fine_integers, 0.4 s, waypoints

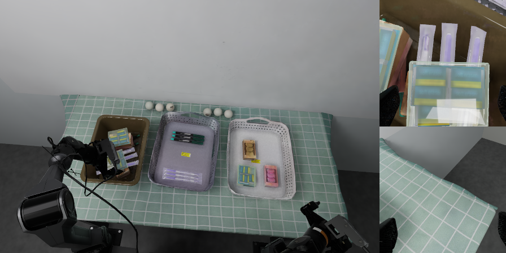R 118 -445 183, 51 -64 -57, -78 -62 -1, 100. L 286 302 99, 25 -43 -87, -87 -50 0, 99. Camera -30 0 980, 49 2 -87, 8 -100 2
11807,-44523,18336,22329,-10829,11654,9980,28560,30158,9905,24377,-14040,6436,9867

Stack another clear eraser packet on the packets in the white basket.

11807,-44517,18326,22318,-10831,11644,9980,28592,30126,9855,24380,-14087,6467,9575
